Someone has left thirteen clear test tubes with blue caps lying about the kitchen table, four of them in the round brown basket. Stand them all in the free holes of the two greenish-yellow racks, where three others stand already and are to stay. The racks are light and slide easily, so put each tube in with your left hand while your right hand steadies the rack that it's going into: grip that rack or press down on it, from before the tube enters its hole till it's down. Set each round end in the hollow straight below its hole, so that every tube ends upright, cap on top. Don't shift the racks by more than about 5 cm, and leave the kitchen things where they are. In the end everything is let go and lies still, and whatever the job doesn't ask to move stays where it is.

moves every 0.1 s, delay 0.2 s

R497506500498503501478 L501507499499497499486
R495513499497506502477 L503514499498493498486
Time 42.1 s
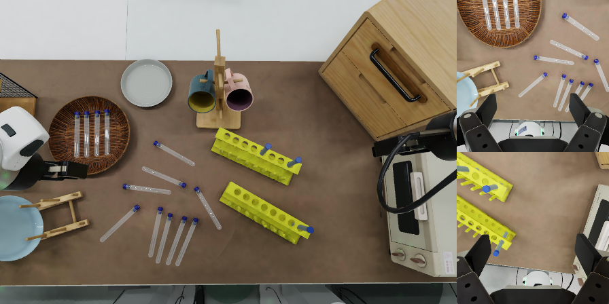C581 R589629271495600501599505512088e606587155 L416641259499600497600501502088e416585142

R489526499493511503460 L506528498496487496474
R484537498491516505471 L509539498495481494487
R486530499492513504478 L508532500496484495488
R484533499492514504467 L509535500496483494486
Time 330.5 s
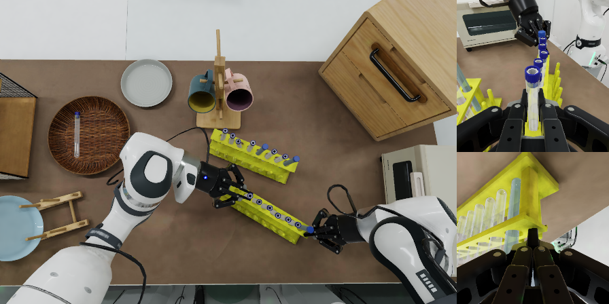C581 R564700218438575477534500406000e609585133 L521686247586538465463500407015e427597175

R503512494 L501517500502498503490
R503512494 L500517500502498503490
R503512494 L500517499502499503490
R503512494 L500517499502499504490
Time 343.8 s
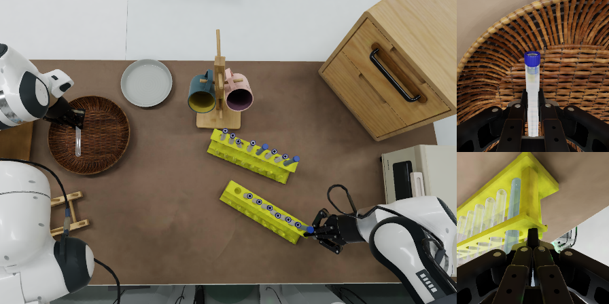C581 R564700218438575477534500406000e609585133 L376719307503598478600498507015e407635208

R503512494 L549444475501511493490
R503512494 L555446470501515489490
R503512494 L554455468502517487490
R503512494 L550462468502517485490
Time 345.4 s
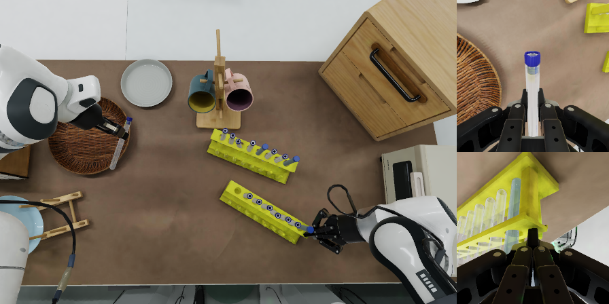C581 R564700218438575477534500406000e609585133 L432686290537591481581459458015e417604185

R503512494 L543481480507513486490
R503512494 L543481480507513486490
R503512494 L543481480507513486490
R503512494 L541482481507512487490
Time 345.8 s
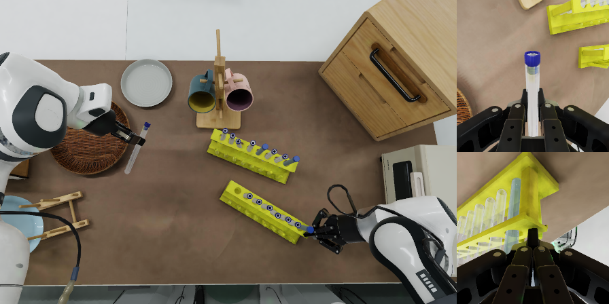C581 R564700218438575477534500406000e609585133 L446682285547586480568450447015e418601181

R503512494 L540483480508512486490
R503512494 L541484480508513486490
R503512494 L537485482508512487490
R503512494 L537485482509512486490
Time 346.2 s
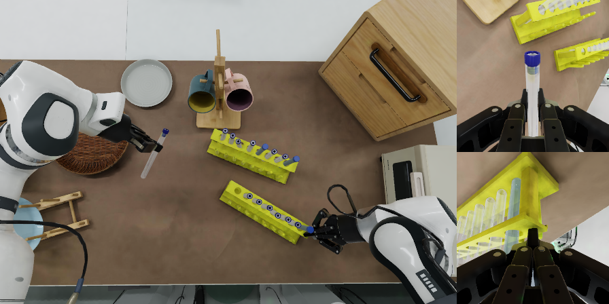C581 R564700218438575477534500406000e609585133 L459678280556580478554444437015e419599178

R503512494 L539485482509513485490
R503512494 L533486484508511487490
R503512494 L534487483509512486490
R503512494 L536486482509513484490
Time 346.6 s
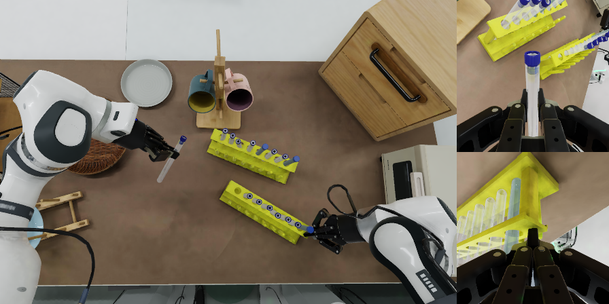C581 R564700218438575477534500406000e609585133 L472675275564572475537442428015e420597176

R503512494 L528488485508511487490
R503512494 L530488483509512485490
R503512494 L533486482510513483490
R503512494 L536485479511515481490
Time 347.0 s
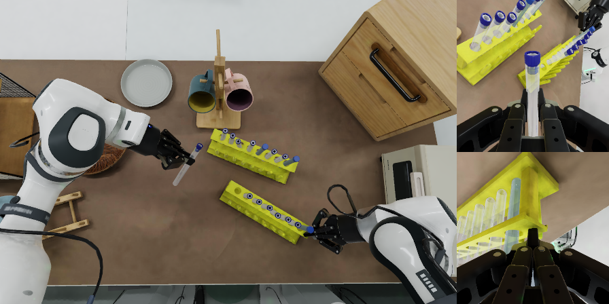C581 R564700218438575477534500406000e609585133 L482673271571565472521443421015e421597175

R503512494 L537486477511516480490
R503512494 L534486476511517479490
R503512494 L532487477511518479490
R503512494 L529489480512518479490
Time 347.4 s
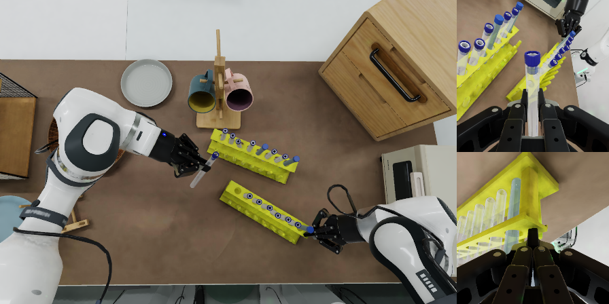C581 R564700218438575477534500406000e609585133 L494671265578554468499450414015e422597175

R503512494 L527490482512518479490e497509514
R503512494 L524492485512518478490e497511517
R503512494 L521491486512518478490
R503512494 L517491489512518477490
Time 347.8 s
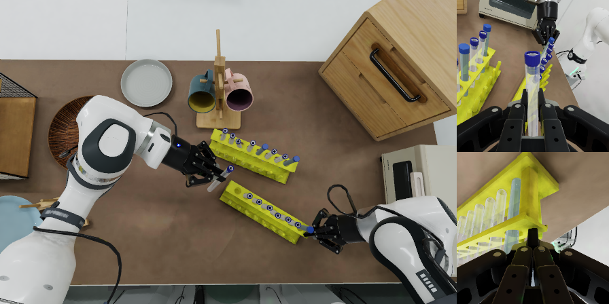C581 R564700218438575477534500406000e609585133 L504670258581543460476463411015e423598177

R503512494 L515490491513518477490
R503512494 L514490494513517478490
R503512494 L512491495513516479490
R503512494 L509493497511514482490
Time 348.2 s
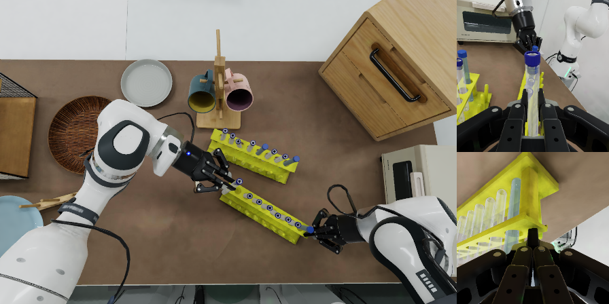C581 R564700218438575477534500406000e609585133 L511670253581532451455480413015e423601181

R503512494 L507494498509512485490
R503512494 L504496501506509489490
R503512494 L501497502504507492490
R503512494 L499498503503505494490
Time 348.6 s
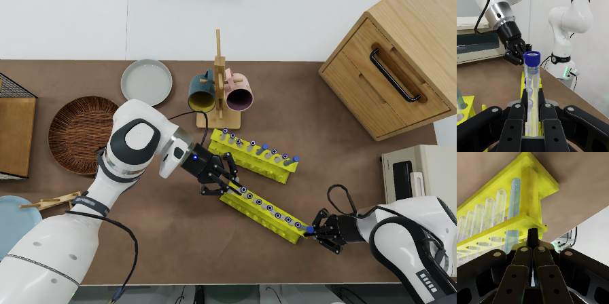C581 R564700218438575477534500406000e609585133 L514671250579526445444495417015e423604185

R503512494 L497499503502504495490
R503512494 L496500504502503496490
R503512494 L496501504501503497490
R503512494 L496499504501503497490
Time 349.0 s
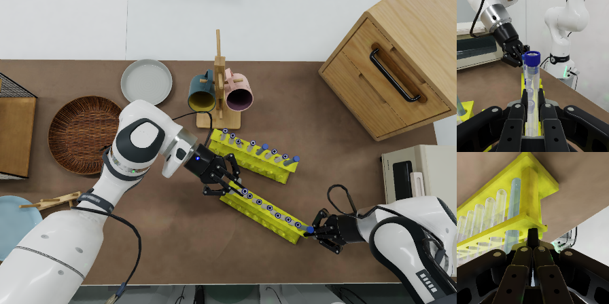C581 R564700218438575477534500406000e609585133 L515673250579525444443498418015e424606186

R503512494 L496497504501503498490
R503512494 L496495504501502498490
R503512494 L496493504501502498490
R503512494 L496493504501502498490
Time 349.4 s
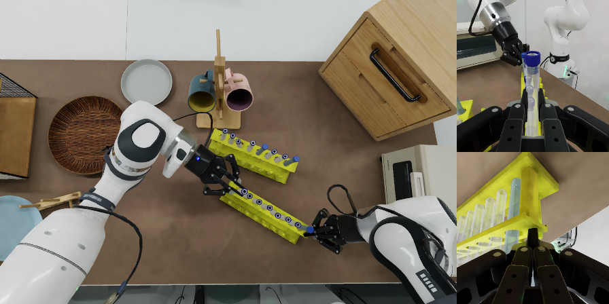C581 R564700218438575477534500406000e609585133 L515674250579524444442499418015e424606187

R503512494 L496493504501502498490
R503512494 L496494504501502498490
R503512494 L496497503
R503512494 L497500502
R503512494 L499502500
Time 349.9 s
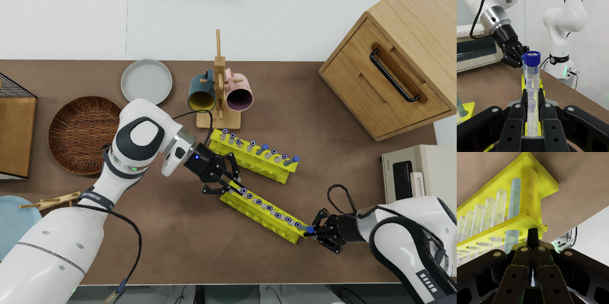C581 R564700218438575477534500406000e609585133 L515672251579523443442500419015e424607188

R503512494 L500502499
R503512494
R503512494
R503512494
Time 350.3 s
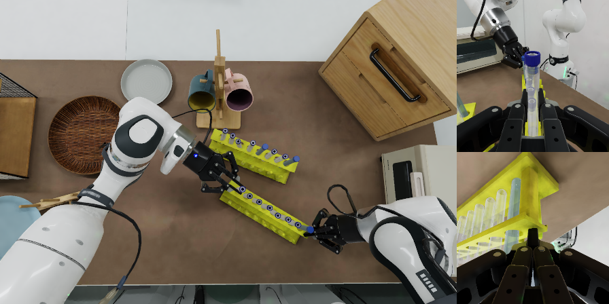C581 R564700218438575477534500406000e609585133 L514672251579523443441501419015e423608188

R503512494
R503512494
R503512494
R503512494 L500502499
R503512494 L499504499500500499490
R503512494 L500507499
R503512494 L500510499
R503512494 L500513499
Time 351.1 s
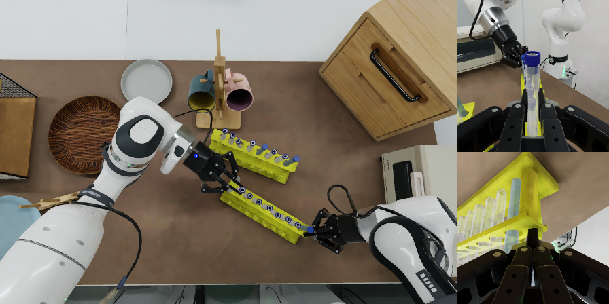C581 R564700218438575477534500406000e609585133 L514673251578523442441501420015e423608189

R503512494 L500514499
R503512494 L500515499
R503512494 L500516500
R503512494 L501518500
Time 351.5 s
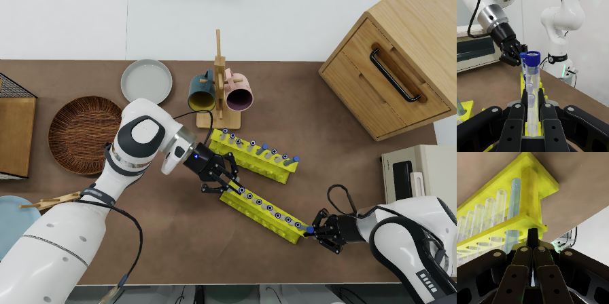C581 R564700218438575477534500406000e609585133 L514676251578522442440501420015e424609190

R503512494 L501520500
R503512494 L501523501
R503512494 L502526502501499501490
R503512494 L502527503
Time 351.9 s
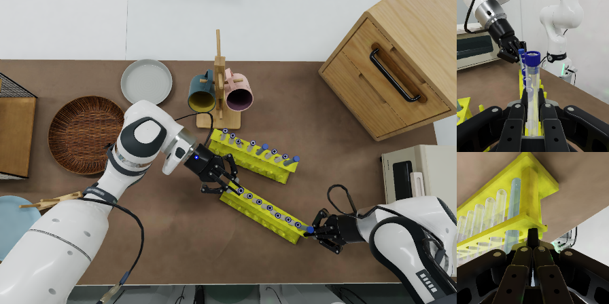C581 R564700218438575477534500406000e609585133 L514679250578521441439501420015e424611191

R503512494 L503528504
R503512494 L504528504502499501490
R503512494 L504528505
R503512494 L505522505
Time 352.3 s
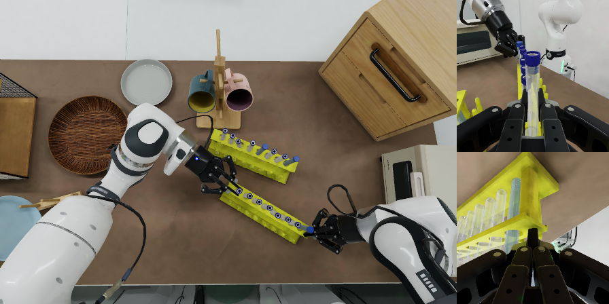C581 R564700218438575477534500406000e609585133 L513686250578521441439501421015e424613194

R503512494 L505520505
R503512494 L504519505
R503512494 L504517505
R503512494 L504517505
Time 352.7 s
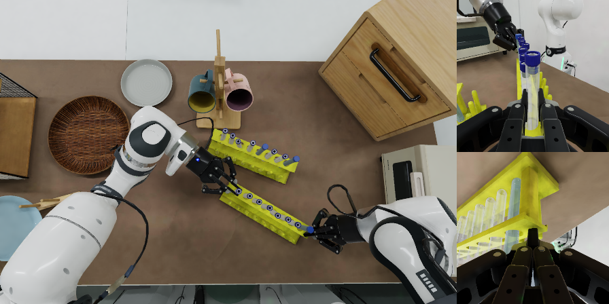C581 R564700218438575477534500406000e609585133 L513690250577521440439501421015e424615195

R503512494 L503517504
R503512494 L503516504501498502490
R503512494 L503516504501497502490
R503512494 L503516504501497502490
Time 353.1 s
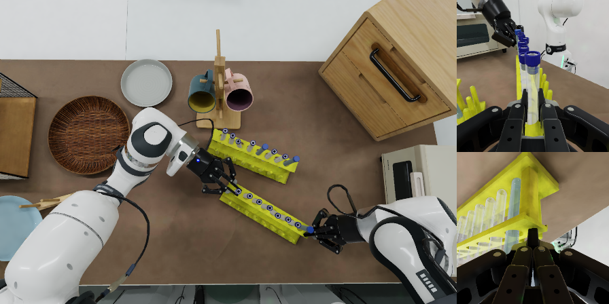C581 R564700218438575477534500406000e609585133 L513693250577521440439501421015e424616196

R503512494 L503513503501497502490
R503512494 L503511503
R503512494 L503509503
R503512494 L503508503
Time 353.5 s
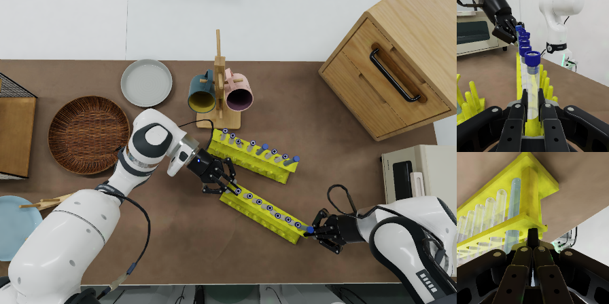C581 R564700218438575477534500406000e609585133 L513695250578521441439500421015e424617197

R503512494 L503507503
R503512494 L503507503
R503512494 L502506502
R503512494 L502505501
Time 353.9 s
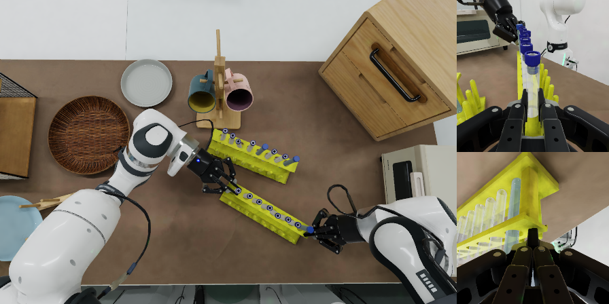C581 R564700218438575478534500406000e609585133 L514696251578521441440500420015e424617197

R503512494 L502505501
R503512494 L501505501
R503512494 L501505500
R503512494 L500505500
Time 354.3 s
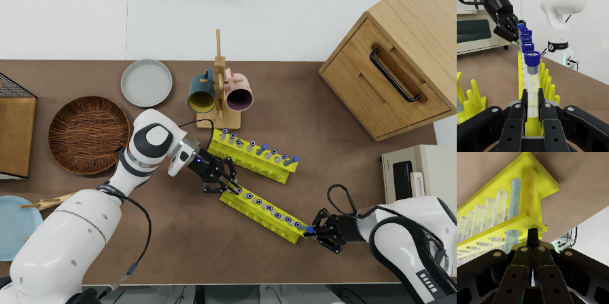C581 R564700218438575478534500406000e609585133 L514696251578521442440500420015e425617197

R503512494 L500505500
R503512494 L499505500
R503512494 L499505500
R503512494 L499505500
R503512494 L499505500
R503512494 L499504500
R503512494 L499502500
R503512494 L499502500
R503512494 L499502500
R503512494 L499502500501499500514
R503512494 L499502500501499500508
